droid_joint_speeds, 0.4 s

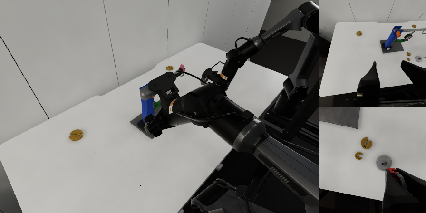R joints 34 95 -45 -10 36 27, 254 -155 84, 15 4 -99, 24 -97 0, 17. L joints -12 45 -41 1 49 -7, 222 257 291, 64 -9 -76, -9 -99 3, 68. Camera -30 517 686, 50 -52 -69, -72 -69 0

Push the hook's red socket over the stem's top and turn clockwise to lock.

[0.00, 0.00, 0.01, 0.00, -0.03, 0.00, 0.90, 0.00, 0.00, 0.00, 0.00, 0.00, 0.00, 0.32]
